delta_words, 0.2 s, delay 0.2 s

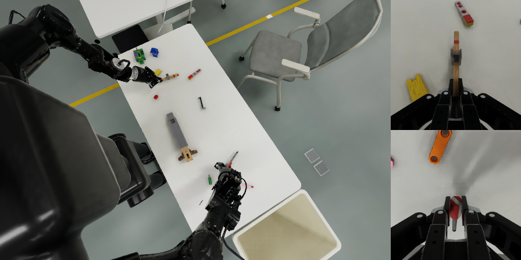R 164 810 4, 22 92 34, -82 -2 57, 17. L -206 807 493, 60 76 25, 38 0 -92, 10. Camera 846, 0 97 23, 100 0 0

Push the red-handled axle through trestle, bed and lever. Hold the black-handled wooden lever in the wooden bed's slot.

R left 42 up 28 near 3 tipaway 7 cw 2 tipleft 5 close 14 L up 18 near 11 tipaway 3 cw 8 tipright 2 close 10
